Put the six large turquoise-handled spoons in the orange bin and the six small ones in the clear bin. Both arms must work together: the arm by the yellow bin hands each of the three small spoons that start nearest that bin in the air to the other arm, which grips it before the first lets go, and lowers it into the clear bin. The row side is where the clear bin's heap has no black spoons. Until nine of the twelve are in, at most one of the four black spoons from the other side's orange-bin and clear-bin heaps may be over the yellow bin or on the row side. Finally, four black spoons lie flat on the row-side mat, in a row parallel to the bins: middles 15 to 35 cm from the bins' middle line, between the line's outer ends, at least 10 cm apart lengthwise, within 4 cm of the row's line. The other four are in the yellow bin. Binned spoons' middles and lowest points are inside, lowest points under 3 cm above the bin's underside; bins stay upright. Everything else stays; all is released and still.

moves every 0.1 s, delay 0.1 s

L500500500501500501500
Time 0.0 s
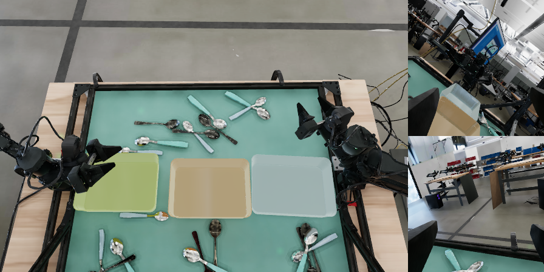C565 R574703373457500590587527542080 L439690325596482521505437423080

L502500501503499503500
L504499501507498506500
L507500502511498509500
L509501503514498512500
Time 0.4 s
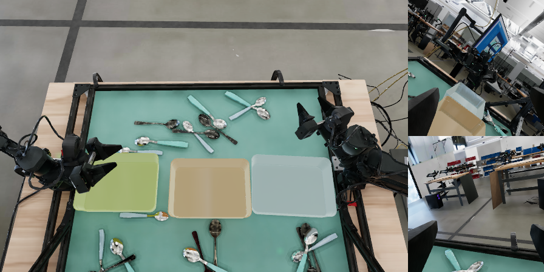C565 R574703373457500590587527542080 L440689326597487522511444418080

L511502504515497515500
L513503504517497519500
L515505507518497521500
L516509509519498524500
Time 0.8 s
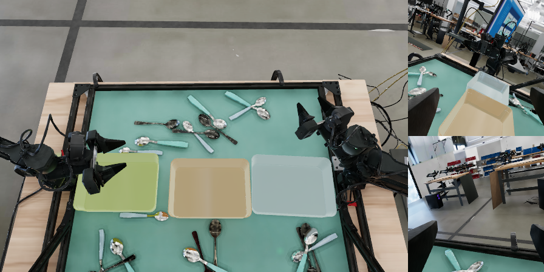C565 R574703373457500590587527542080 L445690328597506525526469408080

L518511510519500526500
L518514513517500528500
L518518515515501530500
L518520517513502531500
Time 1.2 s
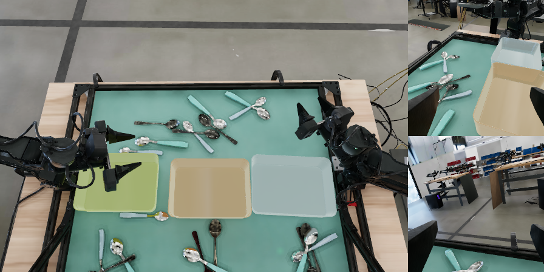C565 R574703373457500590587527542080 L452695333589535530531503405080

L516524520511502532500
L514526522508503532500
L512527523505504532500
L509529524501505532500
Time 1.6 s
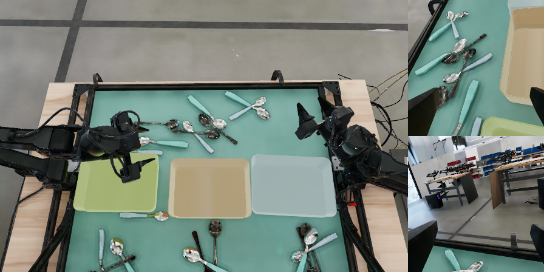C565 R574703373457500590587527542080 L458706341565568533519527406080

L506531524498505530500
L503531524496505528500
L501530523494505526500
L499528522492504523500
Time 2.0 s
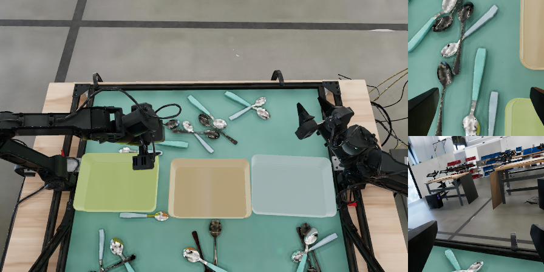C565 R574703373457500590587527542080 L460718351536590525501526404080

L497527520490503520500
L496524517490503517500
L495521515490503515500
L495518512491502512500
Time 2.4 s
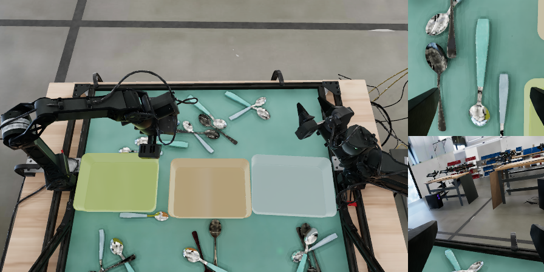C565 R574703373457500590587527542080 L459728358512599511493512401080

L495514509492501509500
L496510507494501506500
L498506504496501504500
L499503502
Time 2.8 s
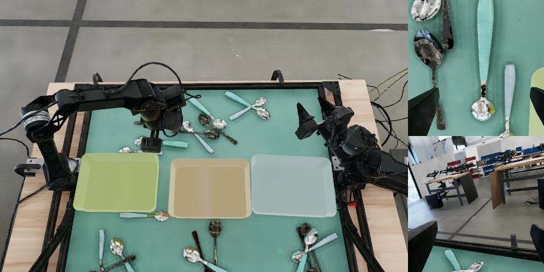C565 R574703373457500590587527542080 L457732361503600502491503400080

hold
hold
hold
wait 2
L501506499500500500460
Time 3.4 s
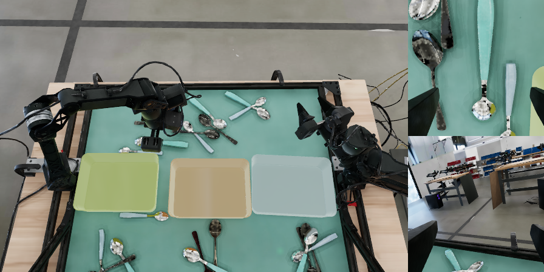C565 R574703373457500590587527542080 L457733361502600502491502400080

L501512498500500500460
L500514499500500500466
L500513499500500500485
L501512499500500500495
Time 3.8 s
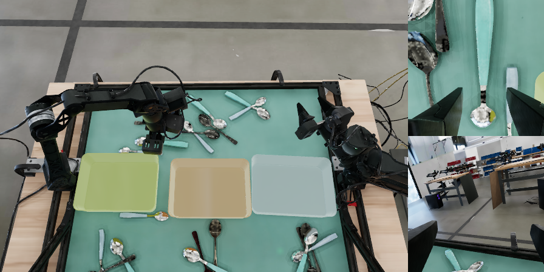C565 R574703373457500590587527542080 L457737361502600502490502400033

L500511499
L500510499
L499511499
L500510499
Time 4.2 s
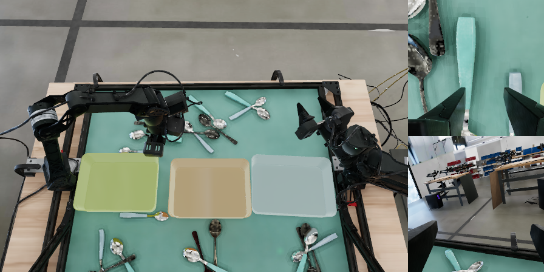C565 R574703373457500590587527542080 L457742360502600502490502400033

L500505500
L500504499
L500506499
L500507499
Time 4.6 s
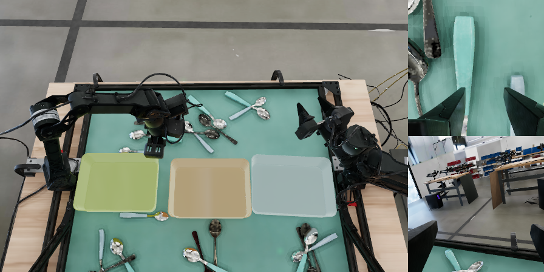C565 R574703373457500590587527542080 L458744360502600502490502400033

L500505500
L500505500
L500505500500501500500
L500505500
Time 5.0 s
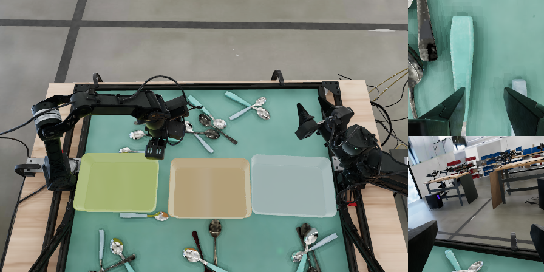C565 R574703373457500590587527542080 L458746360502600502490502400033

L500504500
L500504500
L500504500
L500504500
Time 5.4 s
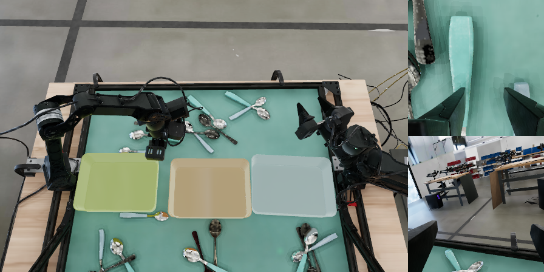C565 R574703373457500590587527542080 L458748360502600502490502401033

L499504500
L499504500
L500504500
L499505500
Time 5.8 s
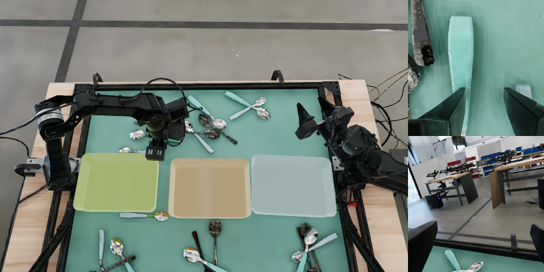C565 R574703373457500590587527542080 L458749360503600502490502401033

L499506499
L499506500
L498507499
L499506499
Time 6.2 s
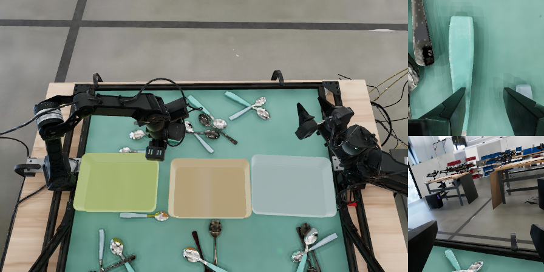C565 R574703373457500590587527542080 L458749360503600503490503401032

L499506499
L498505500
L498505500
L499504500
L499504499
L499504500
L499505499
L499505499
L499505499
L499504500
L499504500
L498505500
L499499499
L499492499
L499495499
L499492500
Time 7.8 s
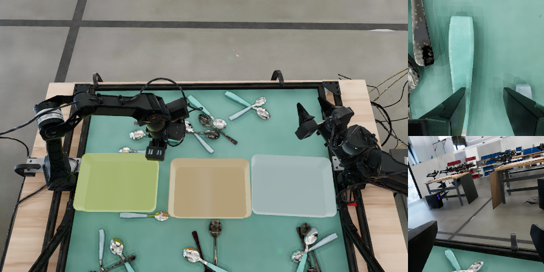C565 R574703373457500590587527542080 L458748360502600502490502401032

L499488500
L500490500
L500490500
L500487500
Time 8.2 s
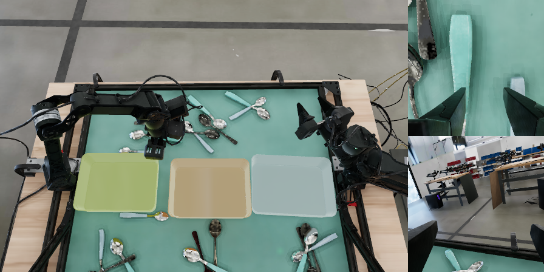C565 R574703373457500590587527542080 L458745360502600502490502401032

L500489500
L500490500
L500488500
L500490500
